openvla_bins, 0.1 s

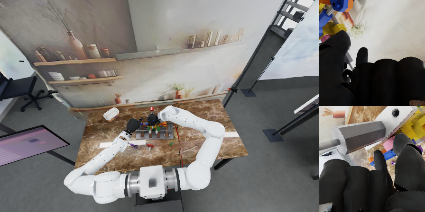R -60 122 1128, 0 38 92, 100 -1 0, 26, tips 9 -124 207, 16 -161 191, -24 -127 100, -12 -128 91, 9 -120 81. L -163 133 1089, 43 -3 90, 13 -99 -9, 25, tips -23 127 202, -13 153 193, -28 125 101, -16 123 93, 2 118 87. Camera 1262, -2 -62 -79

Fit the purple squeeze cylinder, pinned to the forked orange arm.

128 129 128 128 128 128 77 128 128 128 128 128 128 128 128 128 128 128 128 128 128 128 128 128 128 128 128 128 68 128 128 128 128 128 128 128 128 128 128 128 128 128 128 128
